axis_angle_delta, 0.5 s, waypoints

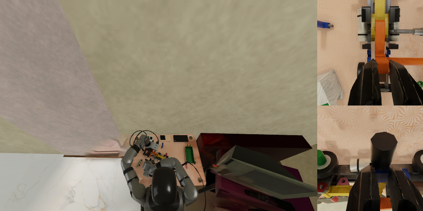R 236 82 61, 37 -17 -91, 38 92 -2, 12. L 319 88 118, -14 -34 -93, -93 38 0, 12. Camera -55 50 1145, 64 0 -77, 2 -100 2

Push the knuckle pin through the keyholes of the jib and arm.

right gripper: 0.0
left position: -0.1 -0.1 -0.6; rotation: -0.56 -0.53 -0.64 0.3; gripper: 0.0
